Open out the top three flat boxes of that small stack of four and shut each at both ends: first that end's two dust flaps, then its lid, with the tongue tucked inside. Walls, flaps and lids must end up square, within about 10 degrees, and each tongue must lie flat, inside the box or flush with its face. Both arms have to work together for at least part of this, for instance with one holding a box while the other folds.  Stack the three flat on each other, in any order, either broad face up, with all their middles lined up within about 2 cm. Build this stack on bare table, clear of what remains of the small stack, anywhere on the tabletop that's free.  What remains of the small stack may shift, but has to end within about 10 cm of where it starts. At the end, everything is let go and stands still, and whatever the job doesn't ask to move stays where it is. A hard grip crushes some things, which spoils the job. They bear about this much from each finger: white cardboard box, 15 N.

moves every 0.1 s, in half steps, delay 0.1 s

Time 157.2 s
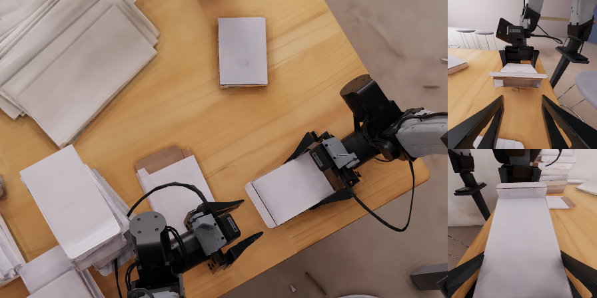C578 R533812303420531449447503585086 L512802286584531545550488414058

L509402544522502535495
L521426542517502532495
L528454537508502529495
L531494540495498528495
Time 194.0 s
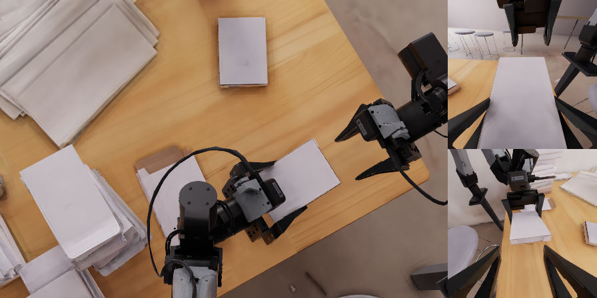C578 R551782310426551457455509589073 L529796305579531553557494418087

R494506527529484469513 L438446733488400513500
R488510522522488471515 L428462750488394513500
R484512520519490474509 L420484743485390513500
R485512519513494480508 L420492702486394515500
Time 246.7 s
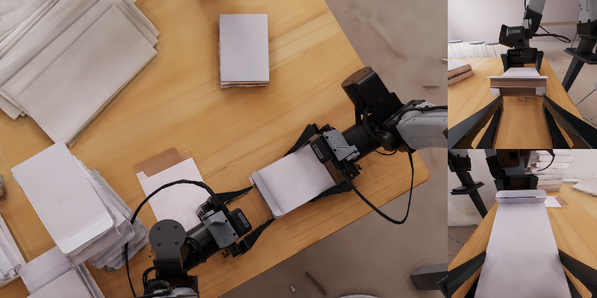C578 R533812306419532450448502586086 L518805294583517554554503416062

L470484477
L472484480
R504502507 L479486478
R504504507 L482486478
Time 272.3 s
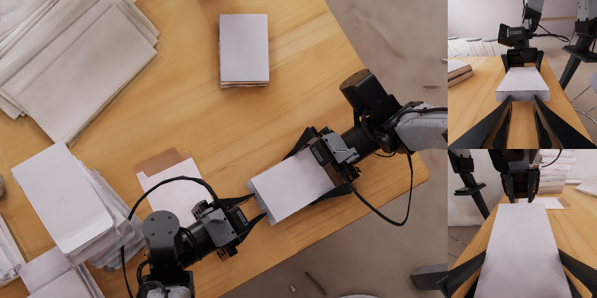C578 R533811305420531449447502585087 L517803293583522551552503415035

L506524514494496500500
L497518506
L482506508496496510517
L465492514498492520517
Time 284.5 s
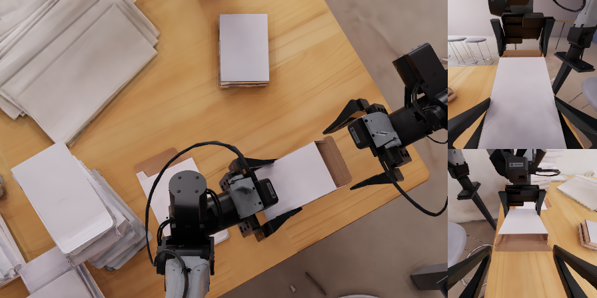C578 R548787310421548463459502591098 L528795300589524539540499408086

R500502500499500501495
R500502500499500501495
R500502500499500501495
R500502500499500501495
R500502500499500501495
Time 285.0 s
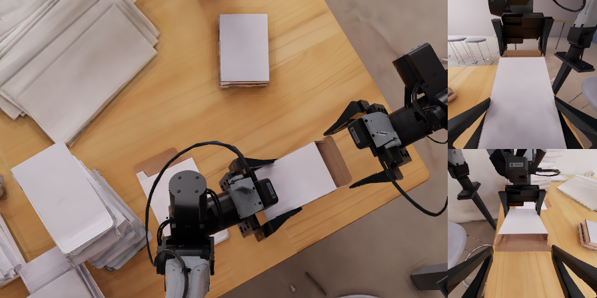C578 R548787310421548463459502591090 L528795300589524539540499408086

R501502499499500501495
hold
hold
hold
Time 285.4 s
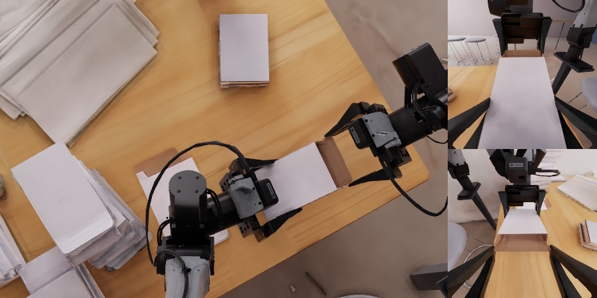C578 R548787310420548463459502591086 L528795300589524539540499408086

hold
hold
R500502497499500501495
R500502497500500500495
R501504496499500499495
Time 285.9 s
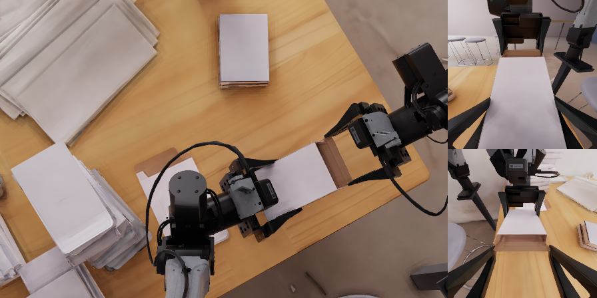C578 R547787310420547463459501591082 L528795300589524538540499408086

R503504497499500499495
R503504497499500499495
R503504497499500499507
R501504496
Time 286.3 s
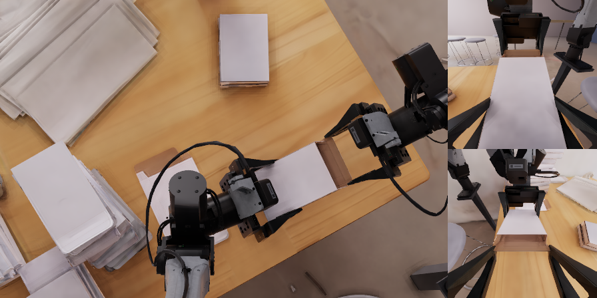C578 R547787310420547463459501591082 L528795300589524538540499408086

R501504496
R501504499
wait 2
R510516507498502496500
R519528512500502492500
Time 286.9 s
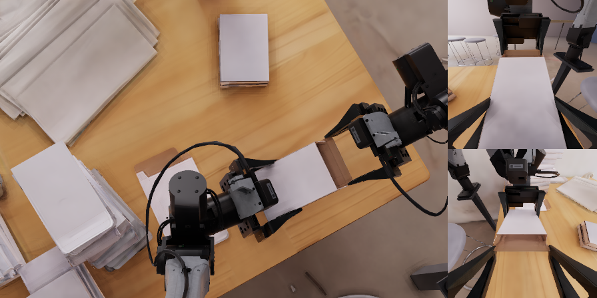C578 R548787310420547463459501591082 L528795300589524538540499408086

R512528508504498490500
R501524501505496489500
R497508503511498488500
R496498510515502487500
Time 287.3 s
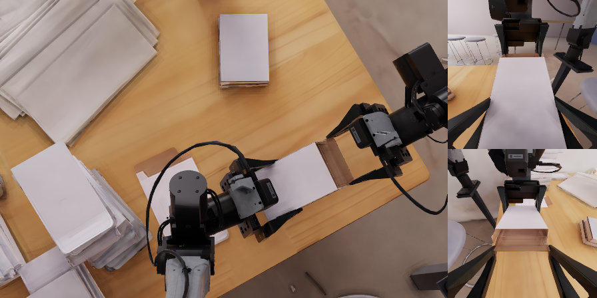C578 R549790311421549463458502591082 L528795300589524538540498408086

R495500509516502482500
R493498507518502481500
R490498507518502481500
R489496509518500481500
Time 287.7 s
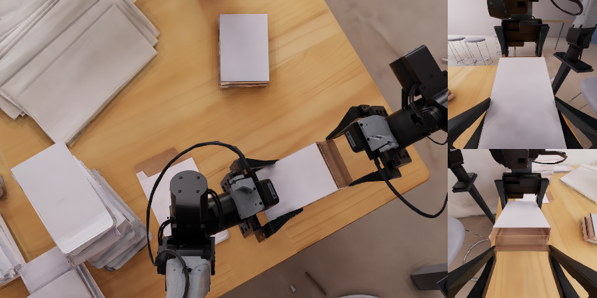C578 R549791310425555465459502591082 L529795300589524538540498408086

R489494509515500484500
R489492509514500488500
R495494506508500491500
R499498501504500493500
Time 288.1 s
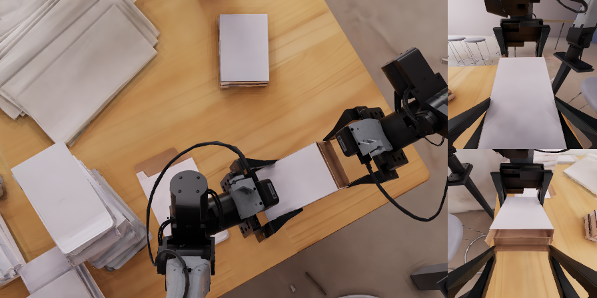C578 R548793310429561466458502591082 L528795300589524538540499408086

R499496501503500494500
R499496501504500493500
R499496501504500493500
R499496501503500494500
R499496501503500494500
R499496501503500494500
R499496501504500496500
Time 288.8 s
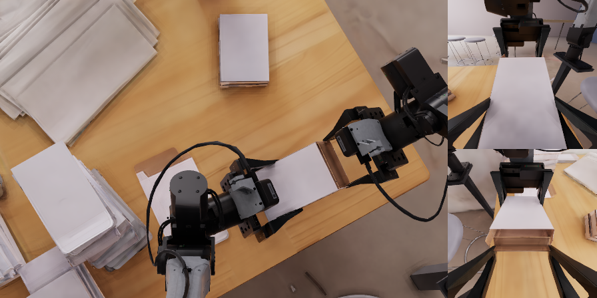C578 R548793310430562466458502591082 L529795300589524538540498408086

R499498501
hold
hold
hold
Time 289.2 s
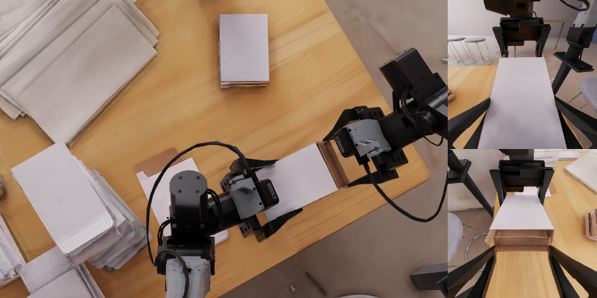C578 R548793310430564467458502591082 L528795300589524538540499408086

hold
hold
R499498501500500500516
R499498501500500500516
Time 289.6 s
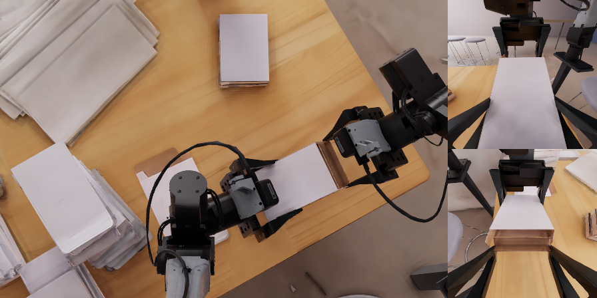C578 R548793310431564467458502591085 L528795300589524538540499408086

R499496504501502501509
R499496510 L504500498
R500496508 L504498498
R500498506 L504498498
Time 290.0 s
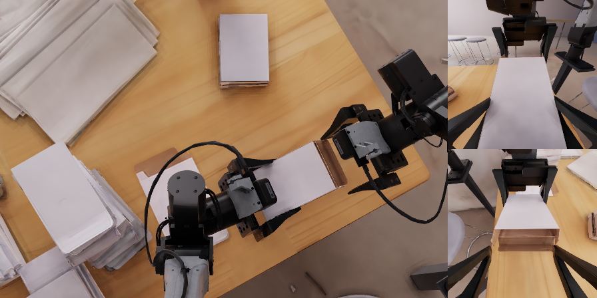C578 R548793309431564466458503591097 L528796301589524539540499409086

R508480515503502506500 L504498498
R518462522503502511500 L504500498
R516454521503500517500 L504500498
R508454515502498524500 L504498498
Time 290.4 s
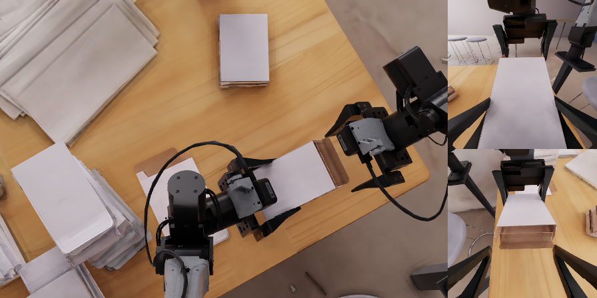C578 R550791310431564467460504592097 L527796301589524540541499409086

R501466499497496524500 L506498497
R502478486489496523500 L506498497
R497492489488498519500 L506498497
R491506495485500516500 L506498497
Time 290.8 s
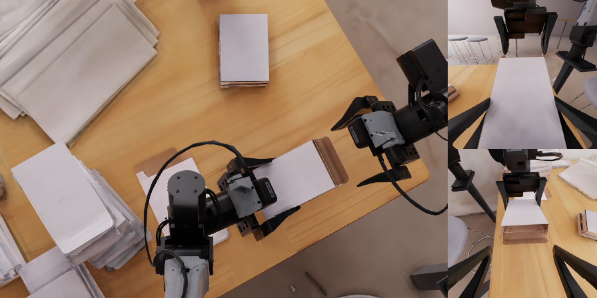C578 R551787311426558466461504592097 L527796301588524540542499409086

R484502488491498513500 L504498496
R480496481493496510500 L503498497
R487498479492496509500 L503498497
R492498479492496506500 L503498497
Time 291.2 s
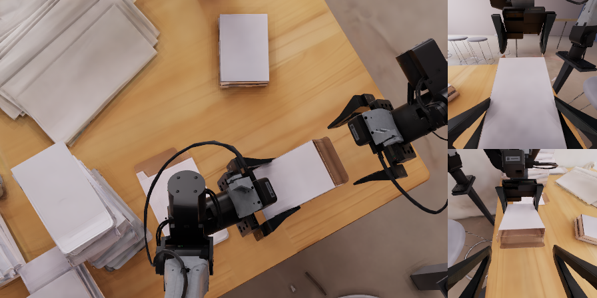C578 R549787312423555466461502592097 L527796301588524540541499409086

R497500483492496506500
R497500483493496504500
R495500485495496506500
R497500486495496506500
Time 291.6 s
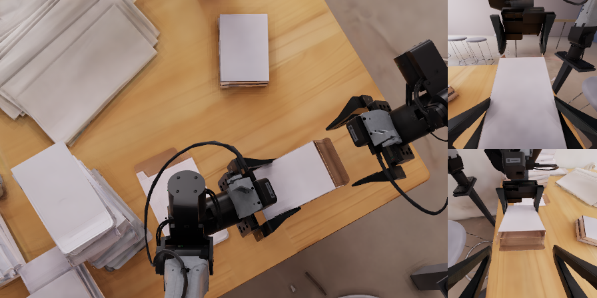C578 R548786311423554465460502592097 L528796301589524539541499409086

R498502487494498503500
R498502493
R498502496
hold
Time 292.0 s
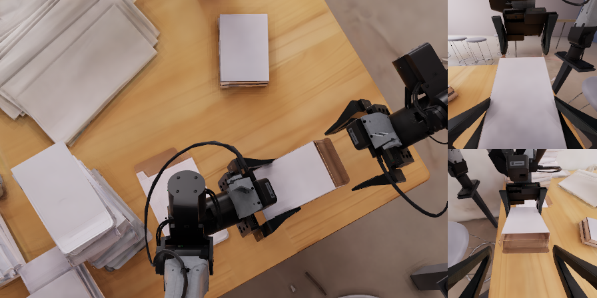C578 R548786309423552463459504591097 L528796301589524539541499409086

hold
hold
R486496506503498503500
R473492511506496505500
R479504502500498500500
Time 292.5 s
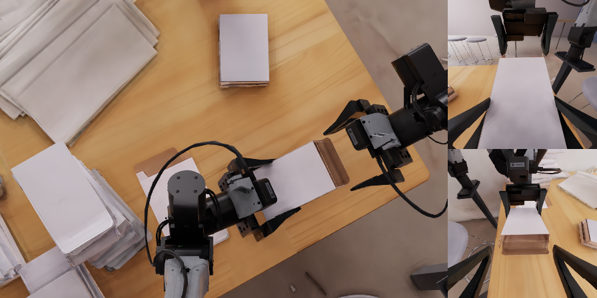C578 R547786309422551463458502591097 L528796301589524539541499409086

R487518493496500496500
R494510497496502496495
R500506500496502496495
R495498511501502499495
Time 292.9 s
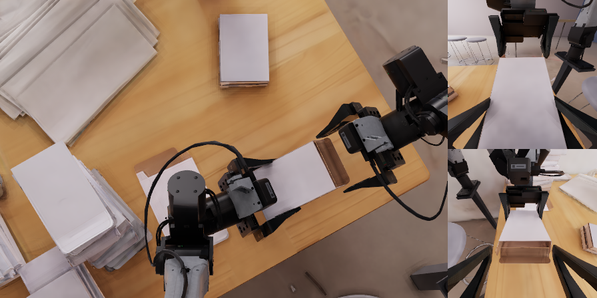C578 R545787308422550462458502591093 L528796301589524539541499409086

R489492520506500500495
R488492519506500500495
R486492517506500500495
R490504505500500497495
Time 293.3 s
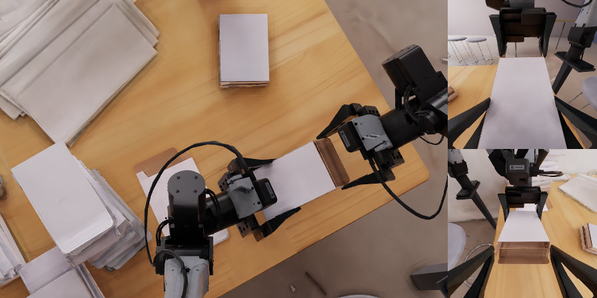C578 R544786309422550462457502590086 L528796301589524539541499409086

R494514497497502494495
R493514499498502496495
R494514497497502494495
R494512497497502494495
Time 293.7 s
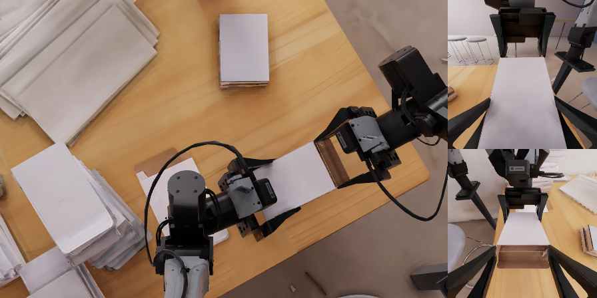C578 R543786308422550462457502590079 L528796301589524539541499409086

R493510502498502496495
R496510504500502497495
R499510504501502496495
R500510506501502496495
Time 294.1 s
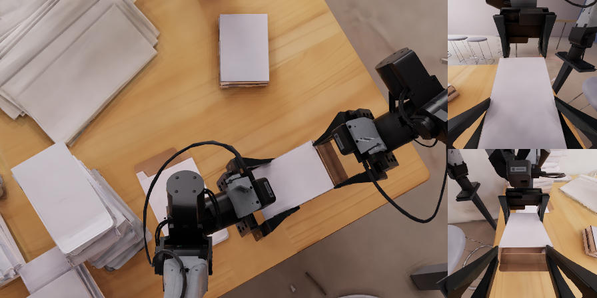C578 R542787308422550462457503590072 L527796301588524540541499409086

R500510506501502496495
R500508506501502496495 L504498498
R499508507501502496495 L504498498
R499508507501502496495 L504498498
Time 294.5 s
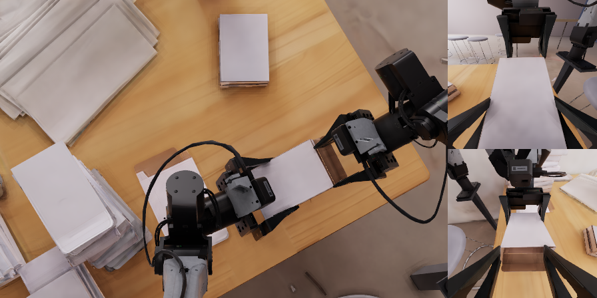C578 R542787307422550462458503590065 L527796301588525541542499409086

R499506507 L504498496
R499504507 L505496494
R499504507 L505496494
R499502507 L505496494
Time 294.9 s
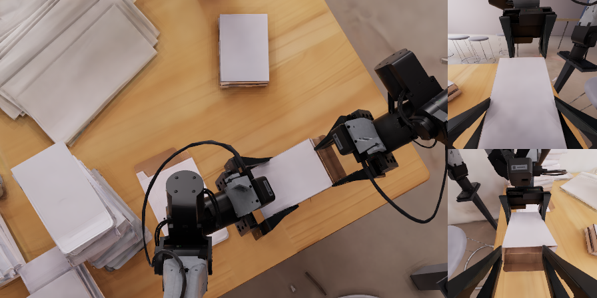C578 R542787307423550462458504591063 L527796302588525541543499410086

R500502506 L505496494
R500502506 L505496494
R499500504 L505496494
R499500504 L505496494
R499500504 L504496496
R499500504 L504496496
R499500504 L505496494
R499500504 L504496496
R500500503 L504496496
L507496496
L507496496
L506496497
R508488518504500504500 L504496496
R515478531507502507500 L506496497
R524482528506500505500 L504498496
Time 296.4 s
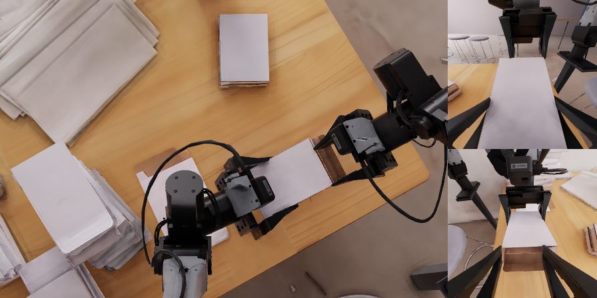C578 R542787308423551461457504590063 L526795302588525541543499410087

R533490526504502504500 L504502493
R532494519503500506500 L500506492
R525492496497496506500 L490512505497492503500
R512488481495494509500 L471520522496480507500
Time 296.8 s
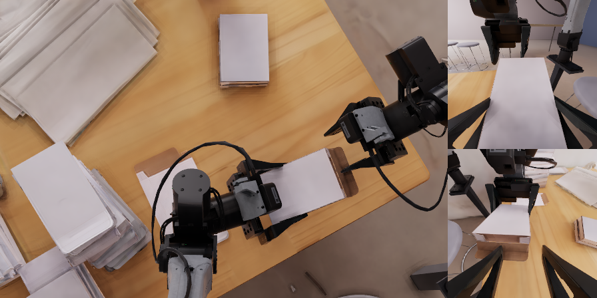C578 R547788313425556465459502591062 L531793297593519531531499405087

R507484484495494511500 L470522526495476509500
R502484486492496512500 L474522525495478509500
R502482486492498512500 L475520526495478509500
R501482484490498510500 L481516523496482507500
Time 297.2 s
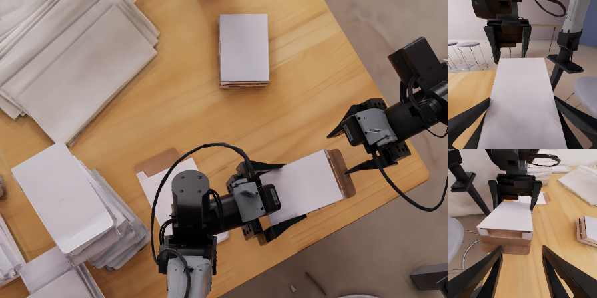C578 R548788313425556465458501591062 L530794298592521534535499406087

R501482484490498510500 L486512517497486506500
R501482484490498510500 L492508512499490504500
R498482487492498512500 L493506507500494503500
R498486487495498509500 L497502503
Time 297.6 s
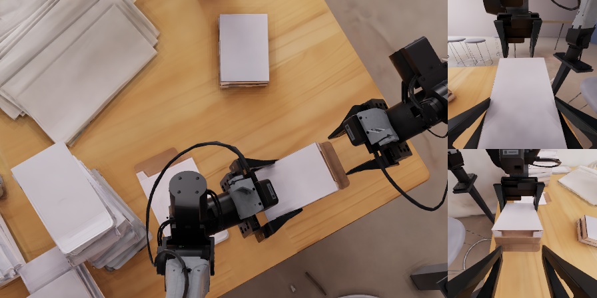C578 R548788312424555464458502591062 L528795300589523539540499408087

R498490490496498507500
R500494492
R501498493
R503500494
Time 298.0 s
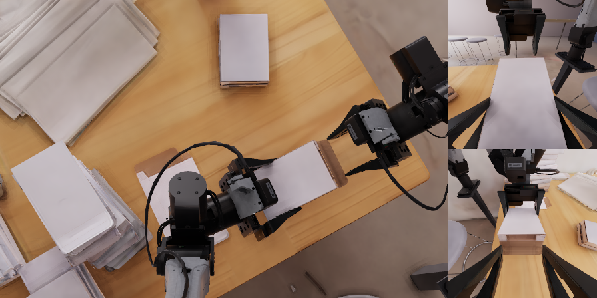C578 R547786311422550462457502590062 L528795301589524540541499409087

R504502496
R503502497
hold
hold
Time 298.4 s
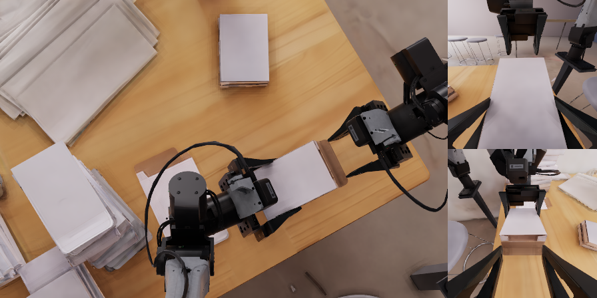C578 R548786311422550462457503590062 L528795301589524540541499409087

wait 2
R517508511497500503495
R532514522496500507495
R535540519495500514495
R529564508494498519495
R515568495491496519495
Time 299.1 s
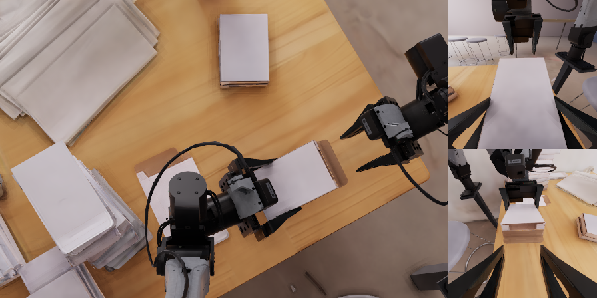C578 R554791312420546461459506591054 L528795301589524540541499409087

R501560493492496520495
R475544485492496520495
R459536470488496516495
R454518468488496510495
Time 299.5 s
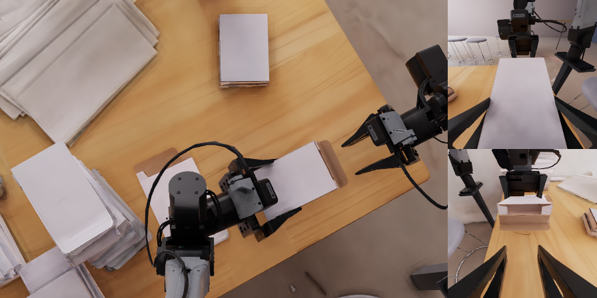C578 R553798312417539461458500591048 L528795301589523539541499409087

R452502463485498505495
R461504474486502495495
R468508478485504489495
R482492505493506490495
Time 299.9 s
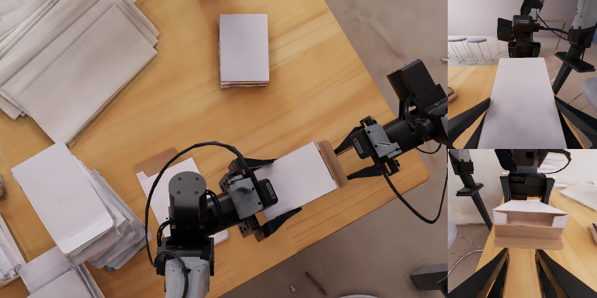C578 R546800308416535459455497589040 L528795300589523539541499409087

R494480524498508493495
R498466528500506500500
R497456527503502506500
R497458524504502507500
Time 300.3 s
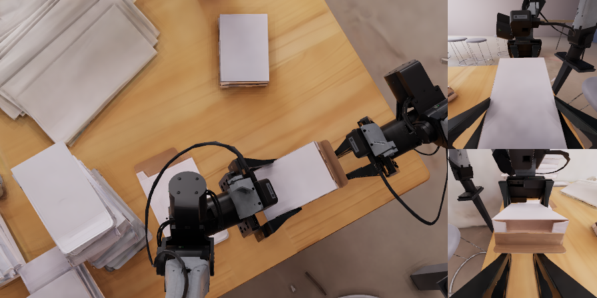C578 R546798308416536459457504590036 L528795300589523539541499409087

R496460521507500510500
R496464521511500502500
R497466524514500497500
R488462516517498491500
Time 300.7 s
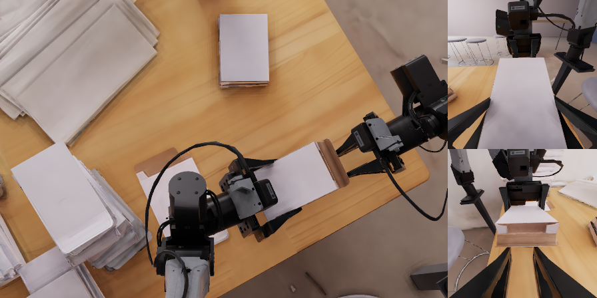C578 R548794308416537459458505591036 L528795300589523539540499408087

R482462508515496487500
R482468508514498488500
R480474509512498490500
R483490501499500499500
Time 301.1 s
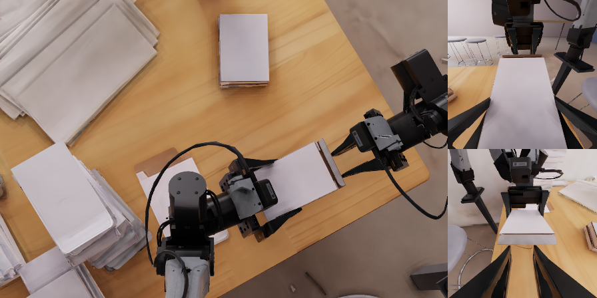C578 R547789308419542460457503590036 L528795300589523539540499408087

R483504492487500505500
R480498492488500507500
R478492488488498507500
R479492496492500506500
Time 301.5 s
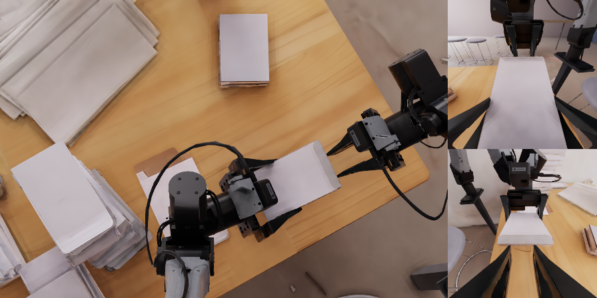C578 R545788308417539460457501590036 L528795300589523539540499409087

R480496503494502503500
R487502502493502499500
R490504496491500497500
R491504495493500499500
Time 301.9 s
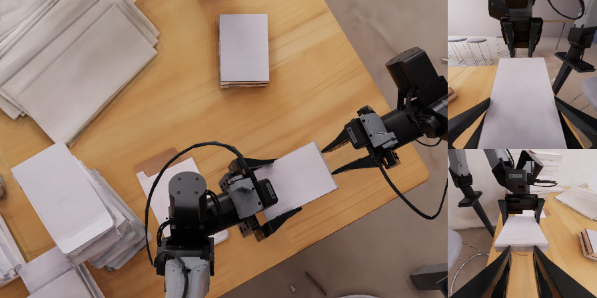C578 R543787309416537461458500591036 L528795301589523539541499409087

R493504496
R493504496
R493504496
R493504496
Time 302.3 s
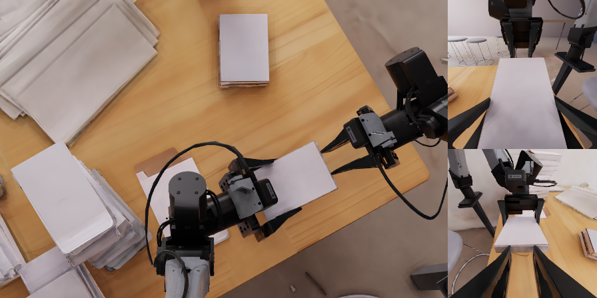C578 R543787309416537461458501591036 L528795301589523539541499409087

R496504499
R499506499
R499504501
hold
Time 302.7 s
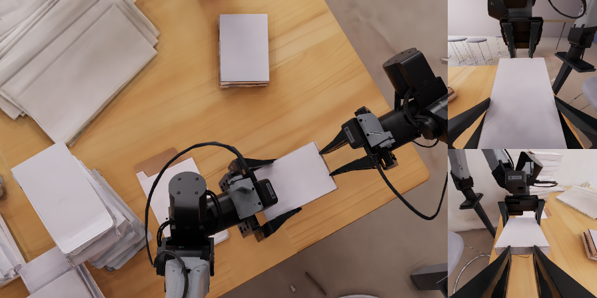C578 R542787308416536460458503591036 L528796300589524540541499409087

hold
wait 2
R499488504511498491500
R497472509521496484500
R489460509527496474500
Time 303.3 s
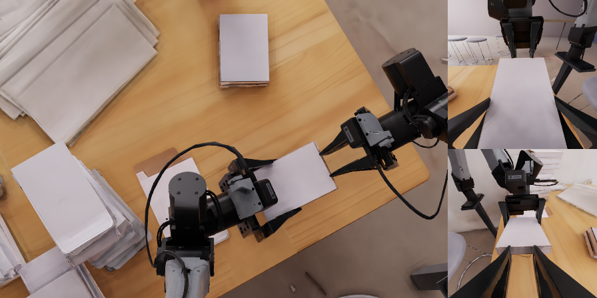C578 R543787308418540458458509590036 L528796300589524540541499409087

R482452511536498468500
R473456505540498463500
R469468504540500460500
R472502512530504465500
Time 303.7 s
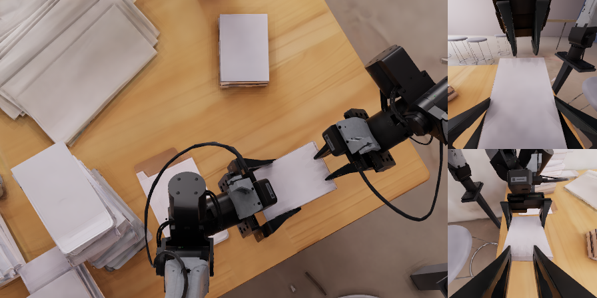C578 R539783305428557459455506589036 L528796300589524540541499409087

R478526521523508472500
R504544525513510480500
R522552526508510486500
R523536519505506491500
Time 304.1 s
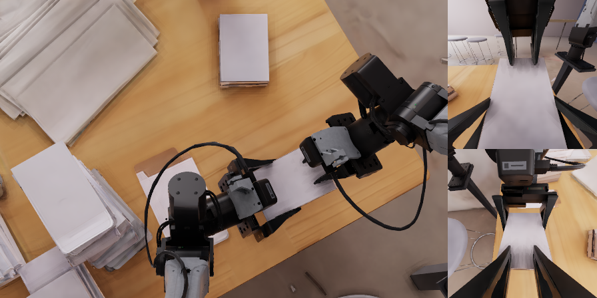C578 R536787305436568464455505589036 L528796300589524540541499409087

R522530509500504494500
R519518504503504494500
R513508498505502494500
R514484508510504495500
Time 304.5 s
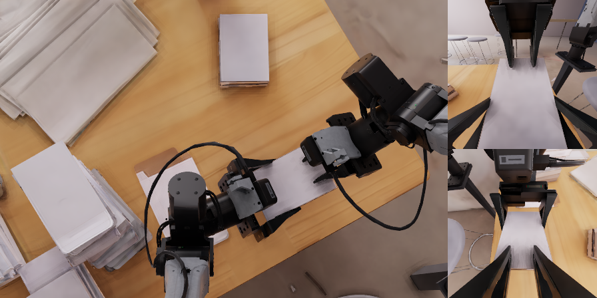C578 R536787306435567465456504589035 L528796301588524540542499409087

R516462521513504498500
R528464520511504497500
R530470520510502495500
R522474520511502500500
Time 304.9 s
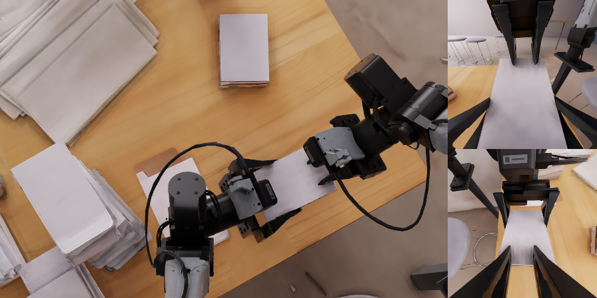C578 R539786305438569463456509590035 L528795300589523539540499408087

R513476521514502502500 L499500504
R509478520514502502500 L499500504
R509478520514502502500
R508480518514502502500 L499500504
R508480518514502502500 L499500504
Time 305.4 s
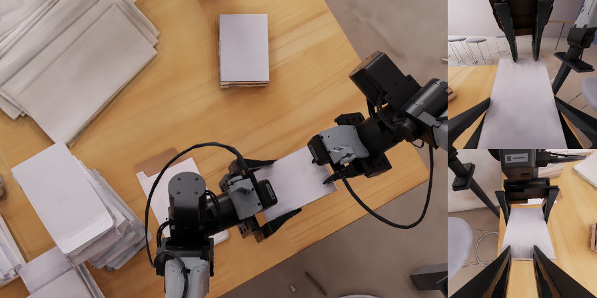C578 R540785305438569464457508590035 L528795300589523539540499408087

R505482515511500502500
R502488510507500501500
R499492507
R497494503
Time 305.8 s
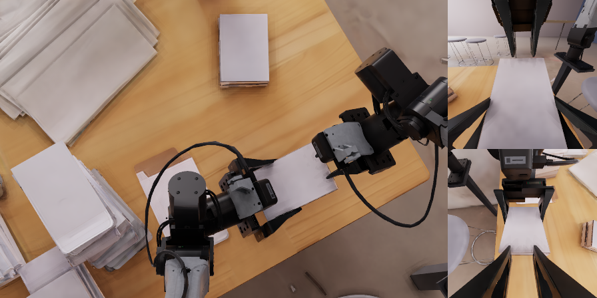C578 R541784307437571467457503590035 L528795300589523539540499408087

R499494501
hold
hold
hold
